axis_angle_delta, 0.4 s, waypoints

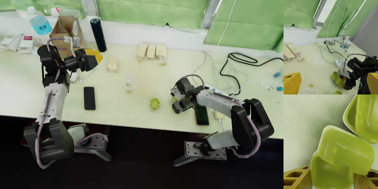R 226 -185 20, 19 6 -98, 55 -83 5, 43. L 297 233 334, 49 -87 0, -74 -42 52, 79. Camera -161 25 852, 48 1 -88, 7 -100 2

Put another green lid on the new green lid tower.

right position: -2.6 0.4 1.2; rotation: -0.02 0.28 0.96 2.0; gripper: 3.2
left position: 0.0 0.0 0.0; rotation: 0.29 -0.81 -0.52 0.1; gripper: 7.8
